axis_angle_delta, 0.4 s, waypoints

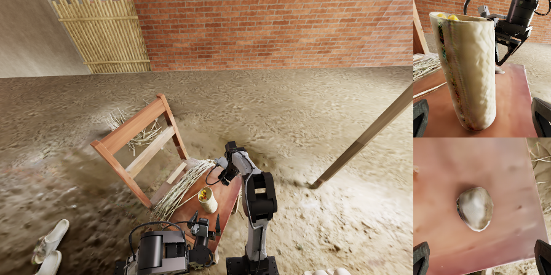R 397 -185 54, 7 6 -100, 71 -71 1, 98. L 193 -56 83, 97 -24 -6, -23 -96 13, 98. Camera -53 -64 881, 68 0 -74, -3 -100 -2

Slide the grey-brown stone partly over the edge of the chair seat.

left position: 0.2 0.0 -0.6; rotation: 0.72 -0.42 0.56 1.7
